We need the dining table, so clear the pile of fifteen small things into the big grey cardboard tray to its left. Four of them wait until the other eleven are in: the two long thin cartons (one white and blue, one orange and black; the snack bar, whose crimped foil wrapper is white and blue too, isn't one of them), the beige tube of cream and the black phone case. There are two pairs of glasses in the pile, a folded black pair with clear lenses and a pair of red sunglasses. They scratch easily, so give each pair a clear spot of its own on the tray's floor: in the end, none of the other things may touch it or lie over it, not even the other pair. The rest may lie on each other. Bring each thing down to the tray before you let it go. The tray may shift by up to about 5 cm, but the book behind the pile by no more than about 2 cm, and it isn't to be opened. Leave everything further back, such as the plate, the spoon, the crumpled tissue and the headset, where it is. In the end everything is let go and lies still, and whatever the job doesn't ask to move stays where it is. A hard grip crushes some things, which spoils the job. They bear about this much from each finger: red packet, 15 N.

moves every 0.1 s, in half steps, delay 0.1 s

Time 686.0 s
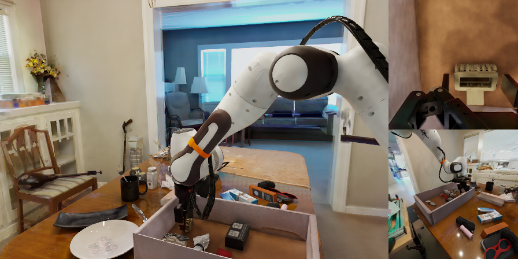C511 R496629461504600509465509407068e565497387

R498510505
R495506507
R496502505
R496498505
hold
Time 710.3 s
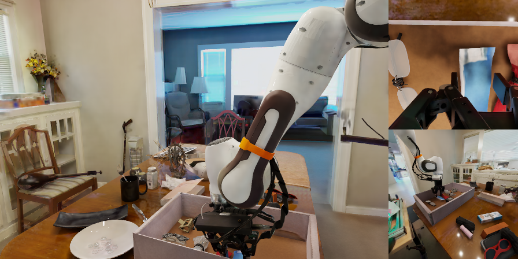C511 R532625404514599493408516537049e585472361

R501346512
R519346532501496498530
R535354555503494499530
R552398575502490501527
R564440589502486501518
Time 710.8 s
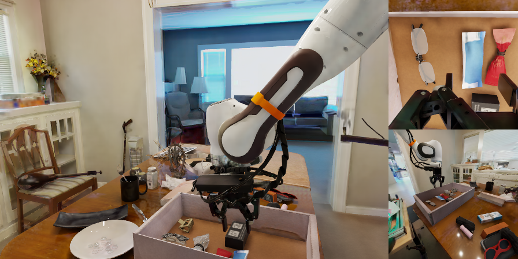C511 R533600407513599494408514538065e601466352

R566474592502484501509
R550494570501486498500
R546502568501486498500
R544502574500486500500
R549502587502484501500
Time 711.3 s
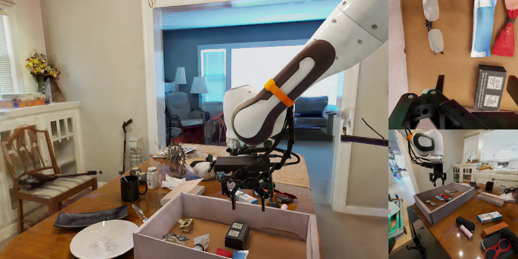C511 R544594420511599495406512533079e608465350

R538502578504486502500
R539504585504486502500
R539506589504486502500
R545508601504484502500
R537508586504486502500
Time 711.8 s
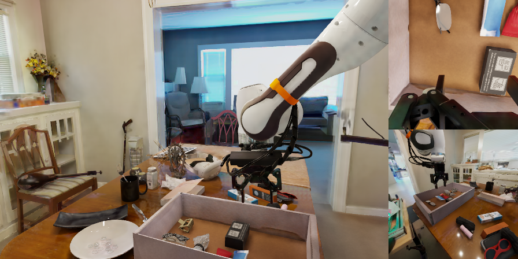C511 R552594430508600496404509528079e609466352

R539510589502486501500
R540510592502486501500
R545508601502486501500
R534508587502488501500
R535510590502488501500
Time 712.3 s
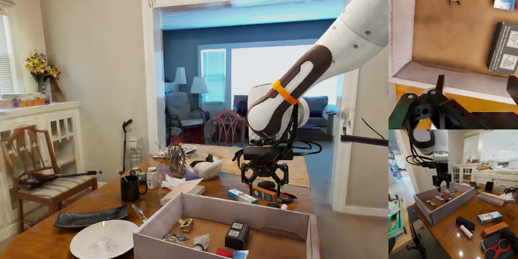C511 R561594443507600497403507522079e608466355

R538510593501488503500
R545510603503486503500
R536510588502488501500
R541512590502488501500
R540512592502488501500
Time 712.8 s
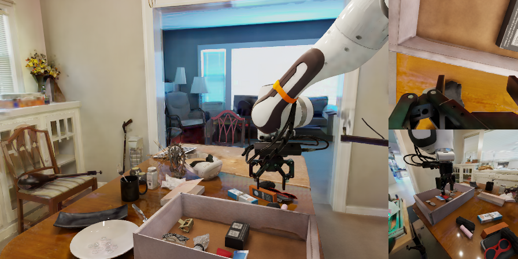C511 R569594454504600498402504518079e605467360

R546512603503486503500
R539512589502488501500
R539524585502488501500
R532534577503488499500
R529540574503488499500
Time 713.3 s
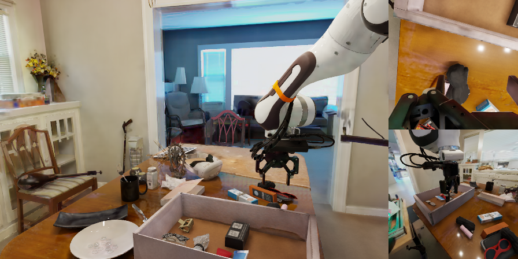C511 R576595465501600499401501513079e602469366

R527542569503490499500
R525538563501492498500
R518528554502492496500
R512524547502492496500
R508524541503494497500
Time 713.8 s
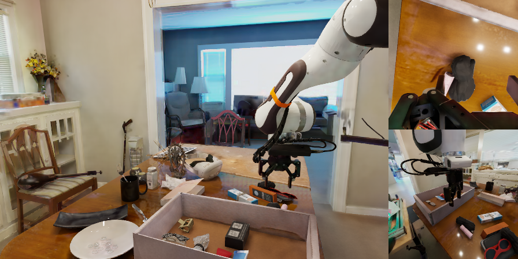C511 R580600471500600498401500510079e599472372

R507524538503494497500
R510526537503494497500
R511528535503494497500
R511528535503494499500
R509524534503494499500
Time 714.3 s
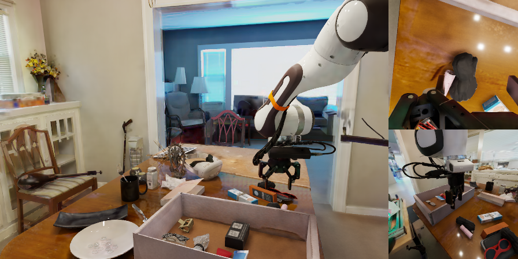C511 R581603473500600499400500510079e597473374

R505518533503494497500
R504514530503494497500
R501510529503494497500
R501510527502494496500
R501508527
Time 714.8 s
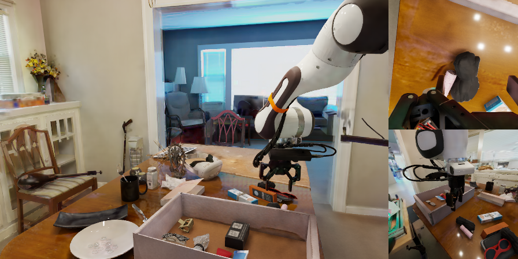C511 R582604474500600499400500509079e596474376

R500510524
R501508518
R502506510
R503502503
hold
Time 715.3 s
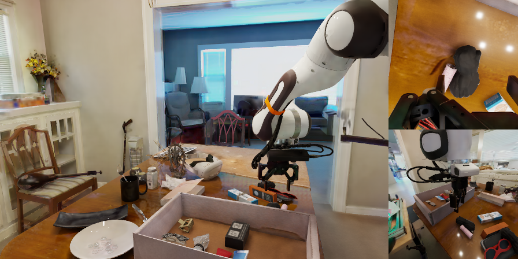C511 R581606478502600499400502507079e594475378

R502496496
R502494496
R502494496
R502496496
R500496496
R500496496
R498496495
R498496495
R498496495
R501498494
R501500494
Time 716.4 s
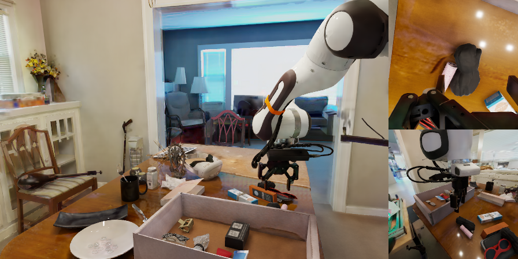C511 R582605478501600500400501507079e594476379

R501502494
R501502494
R501502494
R500500496
hold
hold
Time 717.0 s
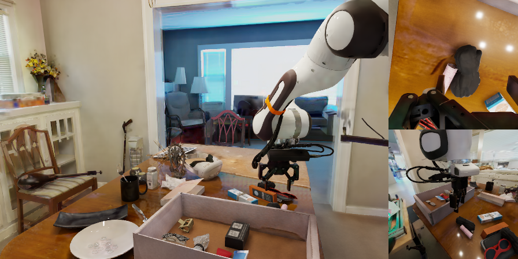C511 R582606477501600499400501507079e594476378

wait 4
R498520505
R497540512
R497568512
R496594514
R497590516
R497592516503502499500
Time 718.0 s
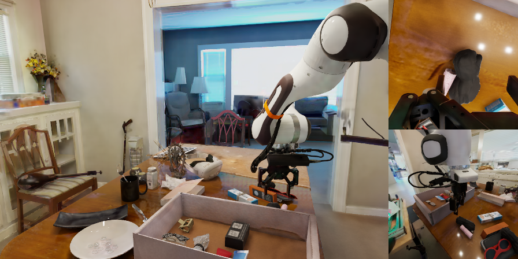C511 R581613476501600498400501507079e592478381

R499584517
R501566518
R503558519
R501552518
R500550520
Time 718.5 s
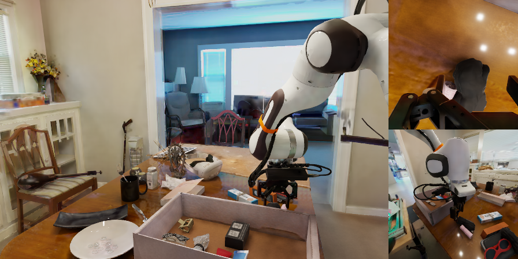C511 R581623476501600498400501507079e588482386

R498540519
R498538519
R497536521
R497536521
R499532522
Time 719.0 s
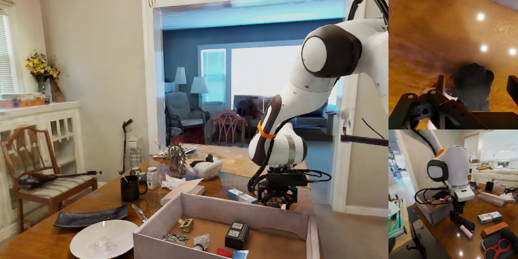C511 R581628476501600499400501507079e587484389

R499530517
R501528513
R500526511
R500524511
R500522511
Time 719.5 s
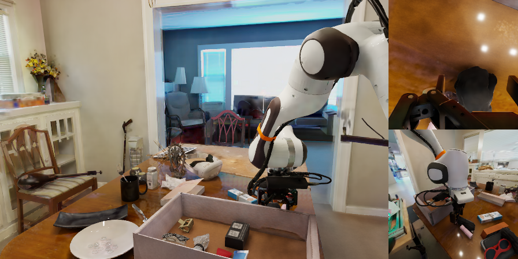C511 R581630475501600499400501507079e587485390

R500520511
R500518511
R500516511
R500512509
R499506508
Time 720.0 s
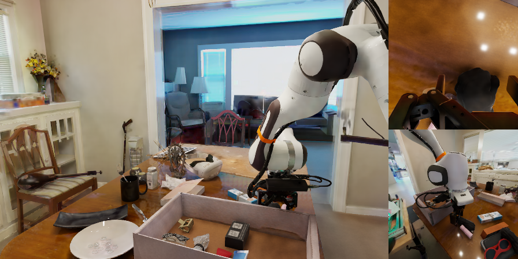C511 R582632476501600499400501508079e587486391

R496500509
R497498507
R498496505
hold
hold
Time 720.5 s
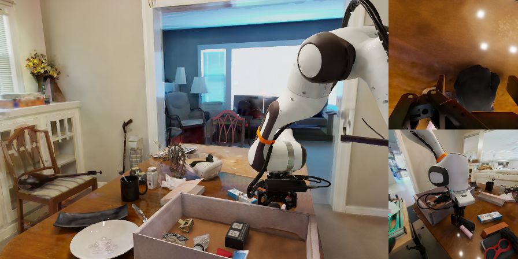C511 R581632477501600500400501508079e587487392

hold
R502500496
R502500496
hold
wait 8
R500498500500500500460
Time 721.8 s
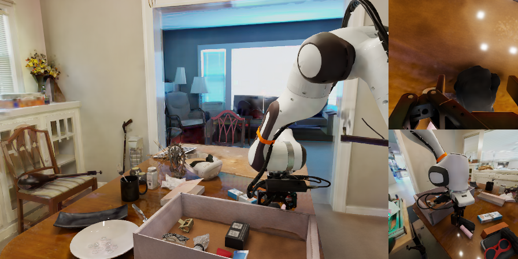C511 R581633477501600500400501508079e587487392

R500498500500500500460
R500498500500500500460
R500498500500500500460
R500498500500500500460
R501498498500500500460
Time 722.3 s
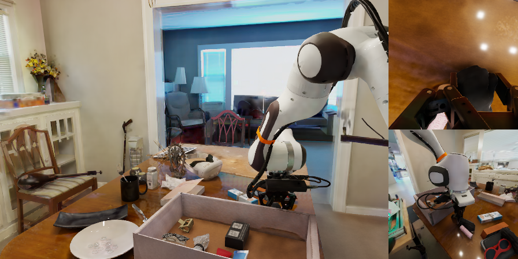C511 R581632477501600500400501508050e587487392

R501500498500500500460
R501500498500500500460
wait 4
R496484498
R492470499
R487446499
R486426498
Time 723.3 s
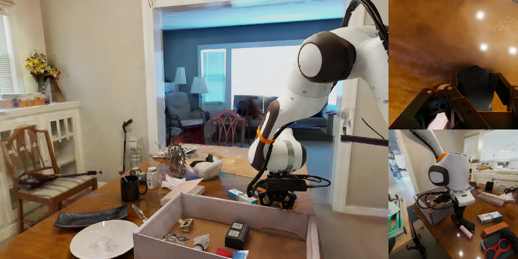C511 R581631477500600499400500508050e587486391

R486394496
R490370493
R488350488
R488340484
R470344474501506498490
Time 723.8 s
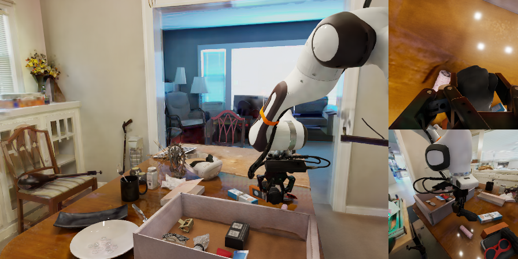C511 R579613478500600499400500506050e591479382

R455352467501510498490
R444382464501512498490
R438408466503514497490
R458446477502510496490
R478474486502508496490
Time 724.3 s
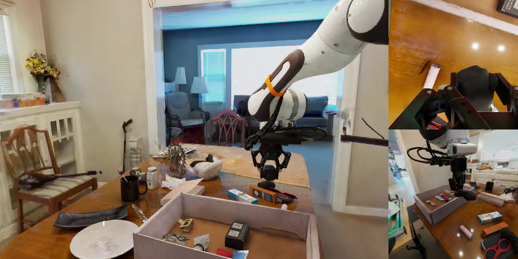C511 R571589473499600499401499511050e599471369

R493492495502506496490
R502498501502504495490
R502500501502504495490
R502500501502504495490
hold
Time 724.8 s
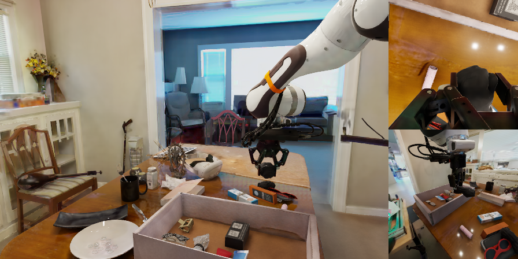C511 R569587471499600499401499513050e600470368

hold
hold
hold
hold
hold
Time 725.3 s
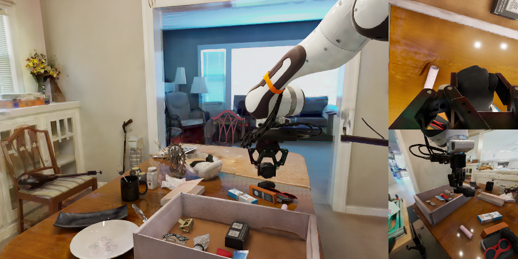C511 R569587471501600499401501514050e600470367

hold
R483500495
R464502488502502501490
R437504479502506501490
R417506470502508501490
R415506469502508501490
R413508470502510501490
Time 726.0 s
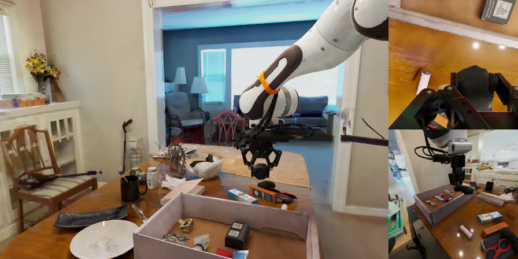C511 R559587467501600499401501517050e598470367

R413508470502510501490
R412510472502510501490
R433510484502508501490
R432510486503508499490
R427512488503508499490
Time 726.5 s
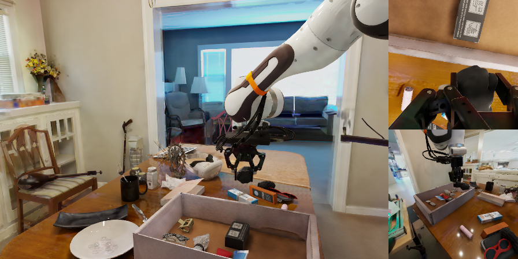C511 R546587461500600499403501522050e596470365

R412514486503510499490
R426512494503508499490
R422514494503508499490
R420514493501508498490
R409514488501510498490
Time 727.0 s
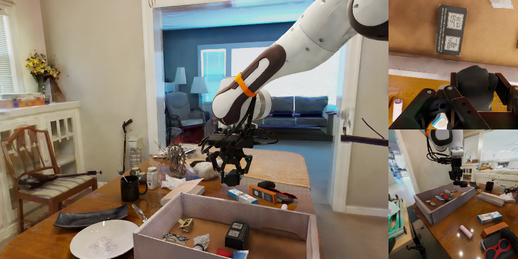C511 R533588456501600499404501527050e592471365

R426514494500508500490
R422516490500508500490
R418516488498510499490
R407516483498510499490
R424516489498508499490
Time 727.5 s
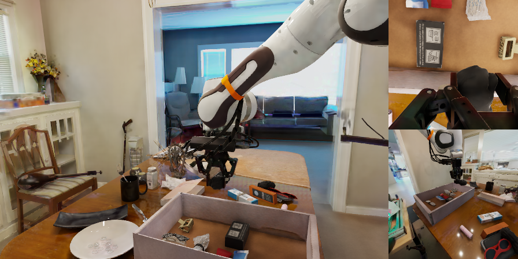C511 R519589452500600501406500533050e586473366

R428536486498508499490
R434556486496508498490
R433568488496508498490
R440588498497506501490
R448600508
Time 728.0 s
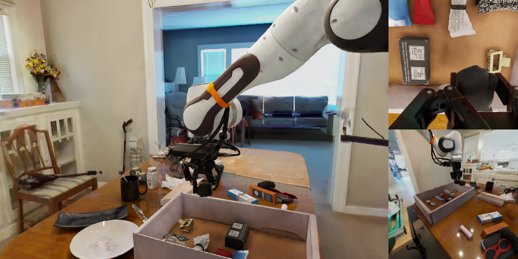C511 R510595447502600501407502536050e580476367

R460610517
R470588518
R473588517
R475588513
R478588510
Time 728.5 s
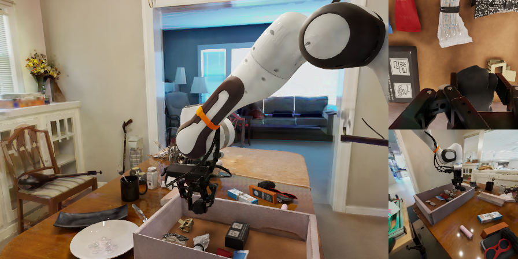C511 R506610448503600501407503537050e572482372

R481574509
R483568510
R483560510498500505490
R483554510498500505490
R483548510497498507490
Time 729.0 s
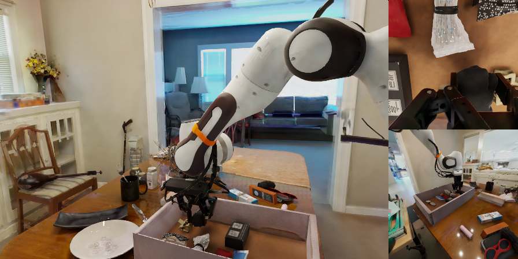C511 R506621448504600501408503538050e567486374

R486544507497498507490
R489538506497498507490
R492534503498498505490
R493534501498498505490
R494530499498498505490
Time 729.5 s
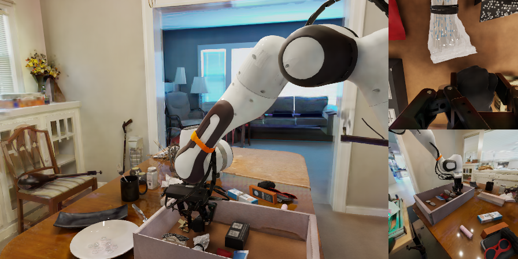C511 R506626448504600501408503538050e565489376

R492530499497498507490
R492530499497500507490
R494526499495500507490
R493522501496498505490
R493518501498498505514
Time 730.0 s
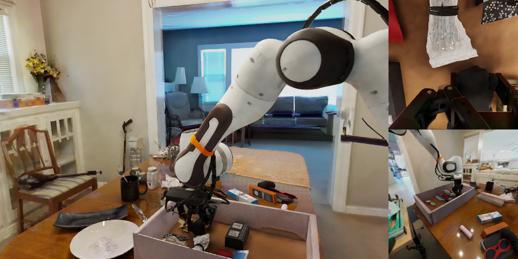C511 R506628448504600501408503538050e564490376

R492516503498498505512
R492516503498498505512
R493516501498498505505
R493516501498498505500
R495512502
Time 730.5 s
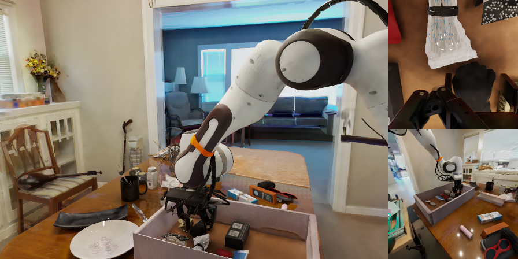C511 R505629448502600501407502538062e564490377

R497508503
hold
R497498501
R496496500
R498496499
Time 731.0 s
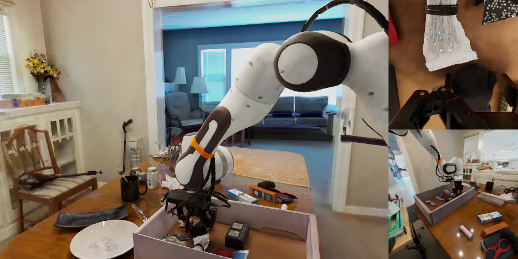C511 R505631448501600500407501537062e564491378

hold
hold
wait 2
R501476498
R501454498
R504422495
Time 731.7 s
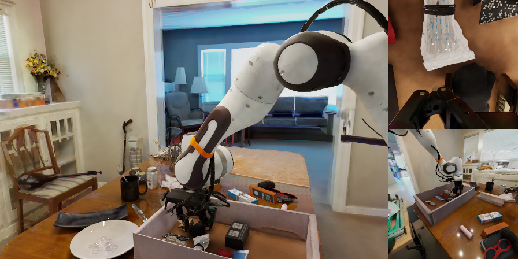C511 R504630448500600500407500537062e564490378

R510394491
R519362487
R528344482
R551342488498502495483
R572350495499504493483
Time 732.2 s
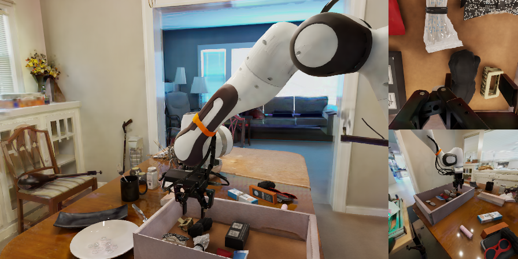C511 R503612449498600500407498537060e571484374

R597396508499504493486
R611438516501506494495
R618474519501504494500
R594494511499502493500
R591500512
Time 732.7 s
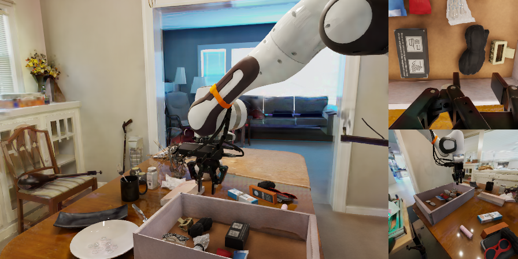C511 R517595455499600500408499540044e582476369

R589500517
R597498523500500496500
R580494517
R583494519501502498500
R585492520
